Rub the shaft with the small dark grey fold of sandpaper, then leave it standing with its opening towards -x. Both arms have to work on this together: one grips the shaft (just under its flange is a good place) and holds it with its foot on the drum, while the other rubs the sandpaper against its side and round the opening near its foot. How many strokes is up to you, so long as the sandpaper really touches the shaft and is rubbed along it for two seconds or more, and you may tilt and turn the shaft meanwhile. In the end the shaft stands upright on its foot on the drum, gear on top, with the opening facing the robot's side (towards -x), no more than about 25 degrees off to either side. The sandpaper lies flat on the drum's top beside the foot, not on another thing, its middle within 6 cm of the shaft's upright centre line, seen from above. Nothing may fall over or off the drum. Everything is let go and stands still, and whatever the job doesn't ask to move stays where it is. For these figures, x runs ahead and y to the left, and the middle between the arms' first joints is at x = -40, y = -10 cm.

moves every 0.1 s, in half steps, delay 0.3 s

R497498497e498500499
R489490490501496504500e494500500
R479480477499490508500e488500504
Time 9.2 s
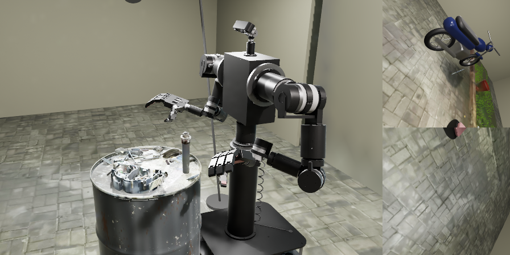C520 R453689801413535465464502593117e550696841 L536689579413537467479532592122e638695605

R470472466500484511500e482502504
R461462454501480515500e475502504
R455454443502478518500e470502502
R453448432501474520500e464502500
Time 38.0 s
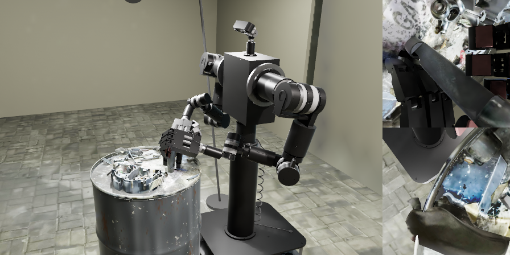C520 R493710710560561448421555473117e549692797 L472681670454469583587468536028e616696636

R524500492
R529500491 L501500498500502500500
R517500494
R505500498
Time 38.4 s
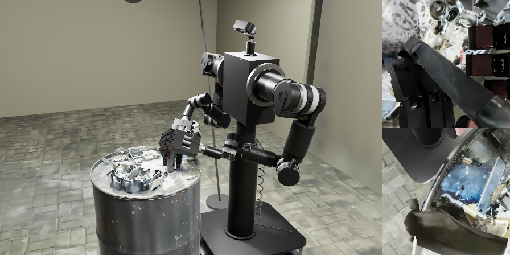C520 R495710709560561448421555473117e550692796 L472681670455469583588468536028e615696635

R489500502 L500500500500502500500
R476500506
R471500509 L498500499
R471500509 L498500499500502500500
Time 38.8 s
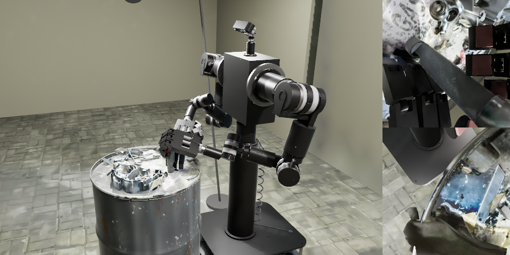C520 R496710709560560448421555473117e551692796 L472681670456469584588467534028e615696634

R482500504
R494500500 L500500500500502500500
R512500496
R524500492 L501500498499502502500
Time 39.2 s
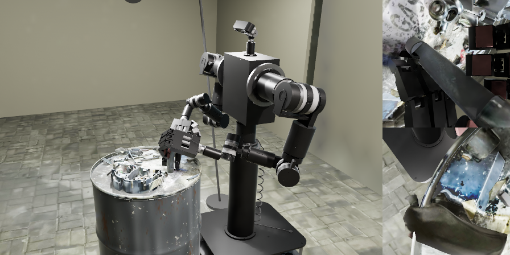C520 R491710710560561448421555473117e548692796 L472681670457468584588467533028e615696633

R529500491
R527500491e516500504 L500500500498502499500
R515500493e507500505
R504500499 L499500497500502500500
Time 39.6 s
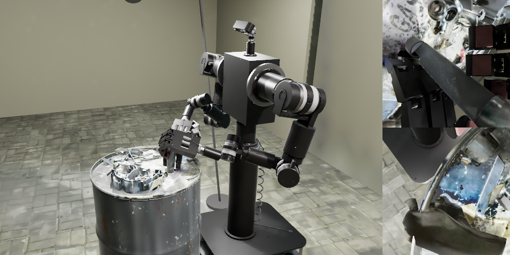C520 R495710709560561448421555473117e549692796 L472681670458468585589468532028e614697631

R490500503
R476500506
R471500509 L500500500500502500500
R472500507
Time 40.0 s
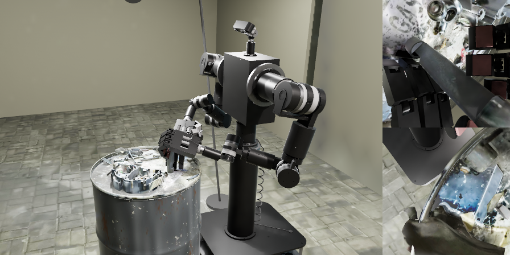C520 R496710708560561448421555473117e550692797 L472681669459469586589468531028e614697630

R484500503
R494500500 L500500500500502500500
R510500497
R522500493 L499500497500502500500
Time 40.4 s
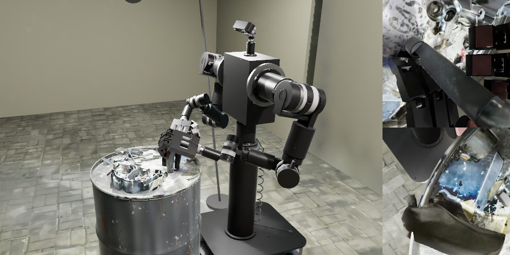C520 R491710709560561448421555473117e547692797 L472681669460469586590468530028e613697629

R529500491
R529500491 L500500500500502500500
R517500494
R505500498 L500500500500502500500
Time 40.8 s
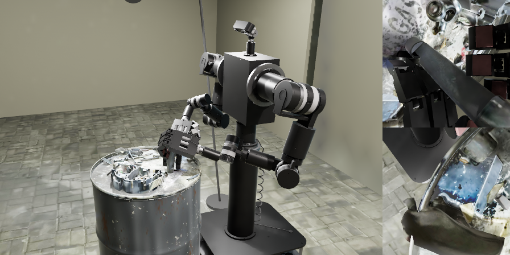C520 R495710708560561448421555473117e548692796 L472681669461469587590468529028e613697628

R489500502
R476500506 L499500497500502500500
R472500507
R472500507
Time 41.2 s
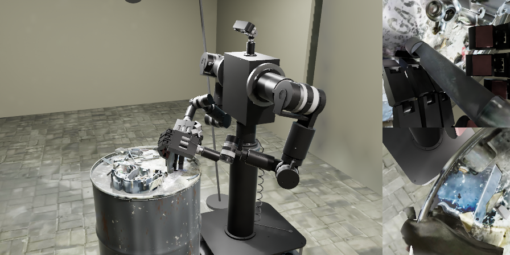C520 R496710708560560448421555473117e550692796 L472681669462469587591468528028e612697627

R483500505 L500500500500502500500
R495500502
R510500495 L500500500500502500500
R522500491
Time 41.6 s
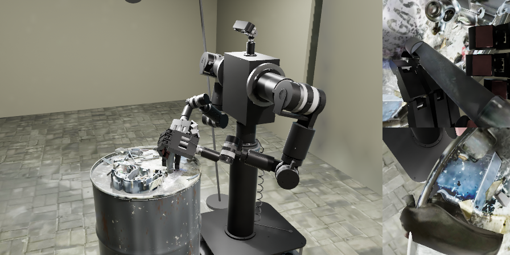C520 R491710709560561448421555473117e546692796 L472681669463469588591468526028e612697625

R529500489 L500500500500502500500
R529500491 L500500500
R517500495 L498500499500502500500
R505500498
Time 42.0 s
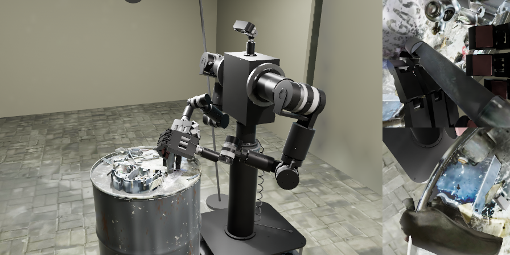C520 R494710708560561448421555473117e548692796 L472681669464469588591468525028e611698624

R489500502 L501500498500502500500
R477500504
R472500507 L500500500500502500500
R471500509 L498500499
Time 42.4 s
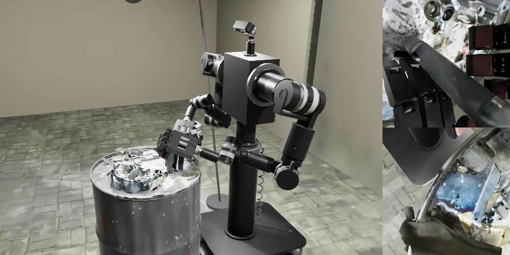C520 R496710707560560448421555473117e549692796 L472681669466469589592468524028e611698623

R483500505 L498500499500502500500
R494500500
R510500495 L501500498500502500500
R524500492
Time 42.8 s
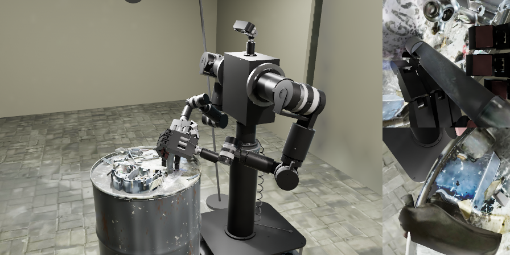C520 R491710708560561448421555473117e546692796 L471681668467469589592468523028e610698621

R529500491 L500500500500502500500
R529500491
R517500494 L500500500500502500500
R505500498
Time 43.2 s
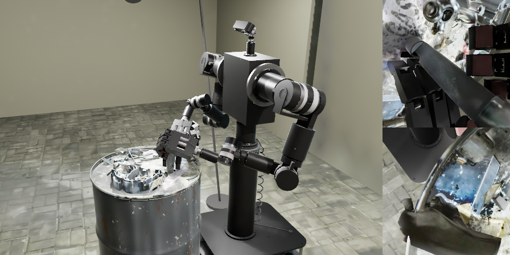C520 R494710707560561448421555473117e548692795 L471681668468469589592468522028e610698620

R489500502 L499500497
R476500506
R483500505
R496500501
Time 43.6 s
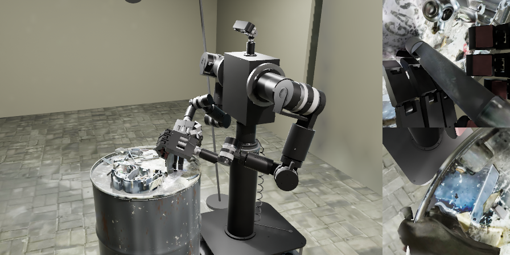C520 R496710707560561448421555473117e550692795 L471681668469469590592468521028e609698619

hold
hold
R489500502
R475500504 L500500500500502500500
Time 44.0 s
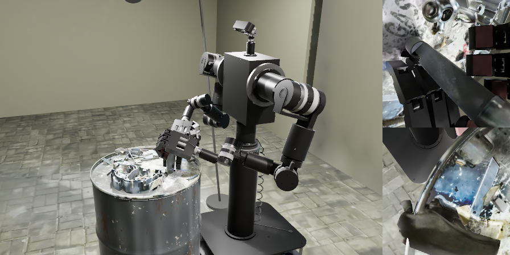C520 R494710707560561448421555473117e547692795 L471681668469469590592468521028e609698618

R482500504
R493502502
R512502496
R524500492
R529500491
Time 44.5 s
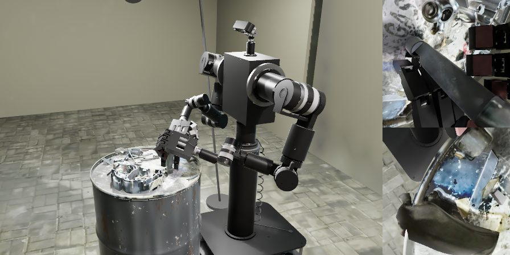C520 R491710707560561448421555473117e546692795 L471681668470469590592468520028e609698617

R527500491 L500500500500502500500
R517500495
R505500498 L498500499
R489500502
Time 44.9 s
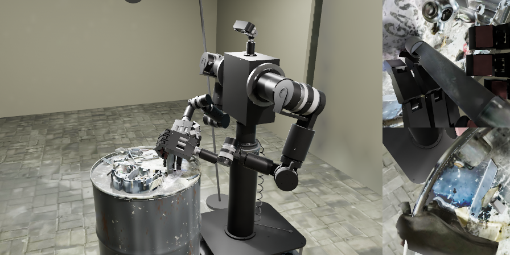C520 R495710706560561448421555473117e549692795 L471681668470469590593468519028e609698617

R476500506
R471500509 L501500498500502500500
R472500507
R483500505
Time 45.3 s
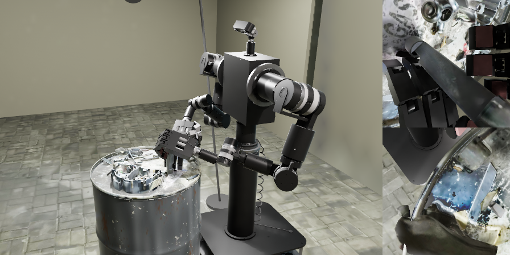C520 R494710706560560448421555473117e548692795 L471681668470469590593468519028e608698616

R496500501
R510500495
R522500493
R529500491 L500500500500502500500
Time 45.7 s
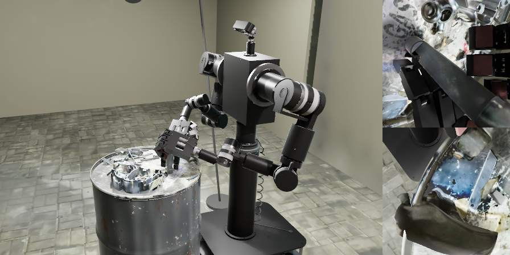C520 R490710707560561448421555473117e546692795 L471681668471469590593468518028e608698615

R529500491
R517500494
R505500498
R489500502 L498498499
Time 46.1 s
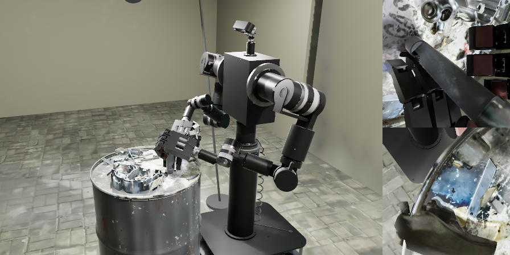C520 R495710705560561448421555473117e548691794 L471681668472469591593468518028e608698615

R476500506 L498498499
R471500509 L500500500500502500500
R472502507 Le497500486
R483502505
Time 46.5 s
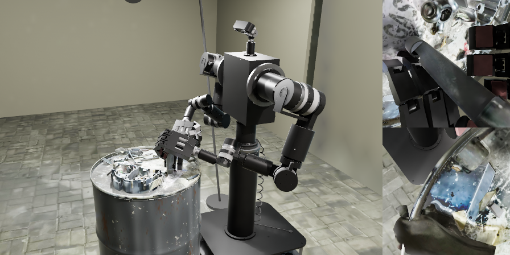C520 R494710705560561448421555473117e548691794 L471681668472469591593468518028e607698614

R495500502 L501498498
R510500495
R522500493
R529500491 L500500500500502500500
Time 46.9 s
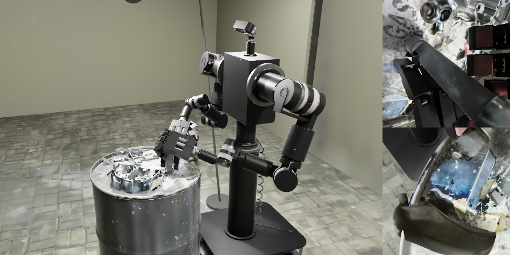C520 R490710706560561448421555473117e545692794 L471681668473469591593468517028e607698612

R529500491
R519500494
R508500496
hold
